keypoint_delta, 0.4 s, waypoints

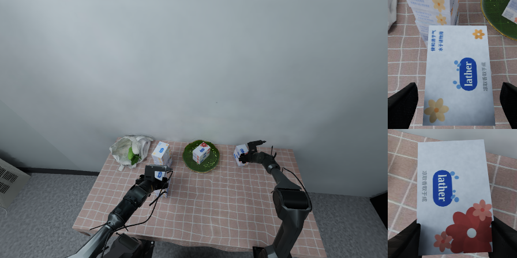R 326 870 517, -11 83 54, 98 0 21, 54. L -175 755 323, 9 79 61, 99 -1 -13, 77. Camera 962, 0 76 65, 100 -1 0

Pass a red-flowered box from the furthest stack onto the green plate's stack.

R499492500538499510458500494 L501501498502505493493504495
